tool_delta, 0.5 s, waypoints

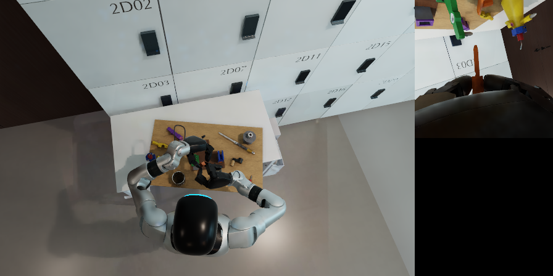R -15 992 263, -66 26 70, -75 -26 -61, 16, tips -27 68 135, -23 88 123, -55 42 57. L -4 973 272, 35 68 -64, 77 17 61, 32, tips 27 61 129, 32 103 127, 56 43 50. Camera 1181, 1 93 36, 100 -1 0

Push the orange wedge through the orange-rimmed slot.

R500500500500500500484i500501500 L501500502501501499468t498505499i499495499
